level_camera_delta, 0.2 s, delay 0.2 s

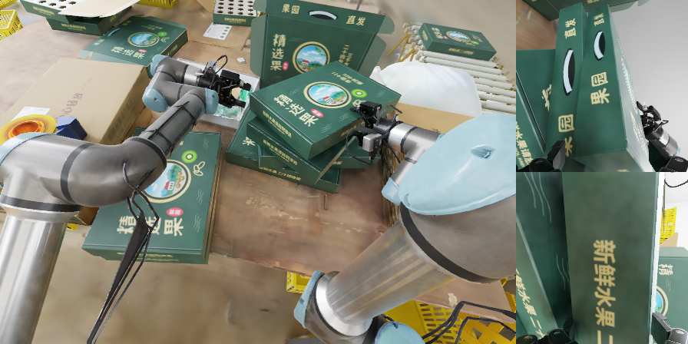R 356 516 597, -34 45 83, -26 -89 38, 78. L 7 524 693, 97 20 -16, 16 -96 -24, 87. Camera 767, 6 81 58, 100 -8 0

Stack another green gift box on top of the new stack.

R500500500500500500460 L519504498500499500501
